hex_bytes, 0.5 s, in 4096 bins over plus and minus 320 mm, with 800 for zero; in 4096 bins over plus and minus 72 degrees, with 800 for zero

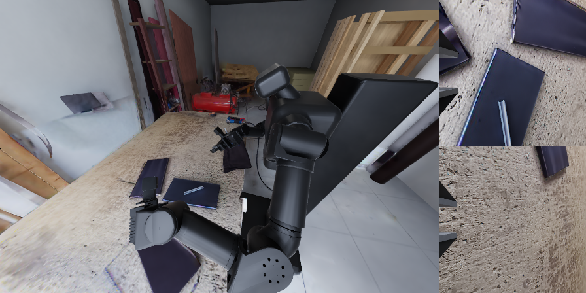R -49 605 725, -70 67 25, 35 1 94, 30. L -246 557 263, -13 82 56, 98 0 22, 35. Camera 700, 0 62 78, 100 0 0

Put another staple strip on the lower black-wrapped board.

835B4D84867F7CF964B85800800800800800800ADB
